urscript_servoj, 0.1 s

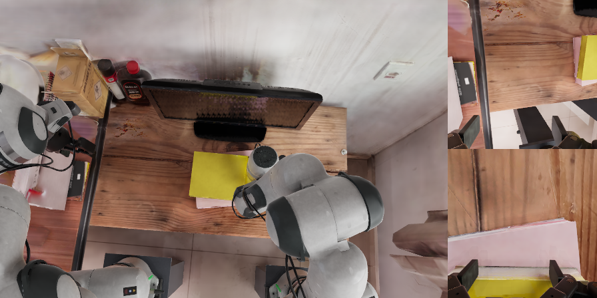R joints 19 26 1 -149 -8 175 118, 382 -126 71, 0 -1 -100, -100 2 0, 89. L joints 10 -14 17 -140 -5 114 30, 367 425 357, -12 -23 -97, -3 -97 23, 89. Camera 135 -24 1401, 26 2 -97, 7 -100 0
servoj([0.3351, 0.4579, 0.0202, -2.6064, -0.1381, 3.0616, 2.0676]) # right
rq_move(1) # right
servoj([0.1699, -0.2430, 0.2886, -2.4353, -0.0925, 1.9848, 0.5249]) # left
rq_move(1) # left

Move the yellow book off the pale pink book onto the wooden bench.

servoj([0.3581, 0.4611, 0.0133, -2.6036, -0.1384, 3.0708, 2.0751]) # right
servoj([0.1535, -0.1963, 0.3035, -2.4407, -0.1799, 1.9892, 0.5792]) # left
rq_move(0) # left
